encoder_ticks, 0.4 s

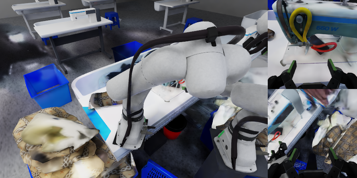R joints -4 -62 -7 -161 -2 126 -5, 348 -335 377, 45 0 -89, 0 -100 0, 86. L joints 48 -44 -116 -132 19 125 -131, 332 -37 112, 61 62 -48, 75 -66 9, 86. Camera -525 168 739, 75 15 -64, 20 -98 0
2002,1343,1973,219,2024,3478,1986,86,2589,1542,728,541,2267,3469,557,86

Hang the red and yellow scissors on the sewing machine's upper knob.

2002,1343,1973,219,2024,3478,1986,86,2584,1528,731,546,2262,3468,559,86
